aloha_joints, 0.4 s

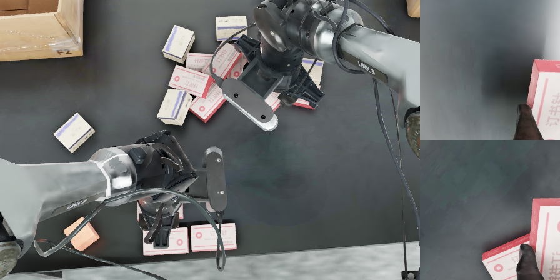R joints 34 118 -78 -1 54 -102, 321 -79 82, 1 0 -100, 69 72 0, 38. L joints -53 106 -46 7 42 27, 156 103 49, -1 16 -99, -100 -5 0, 38. Camera -3 -1 853, 31 3 -95, -3 -100 -4
[-0.925, 1.844, -0.805, 0.117, 0.731, 0.471, 0.38, 0.596, 2.060, -1.368, -0.014, 0.943, -1.783, 0.38]

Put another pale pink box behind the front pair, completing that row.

[-0.920, 1.917, -0.783, 0.135, 0.636, 0.464, 0.31, 0.596, 2.060, -1.368, -0.014, 0.943, -1.783, 0.32]
